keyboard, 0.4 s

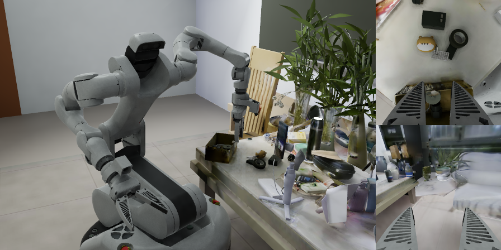R -121 672 997, 62 38 -69, -75 0 -67, 119. L 265 732 1817, 1 100 0, -41 0 -91, 63. Base. Camera 846, 0 34 94, 100 0 0

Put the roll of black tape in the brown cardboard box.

L> d37 f1 s31 e4
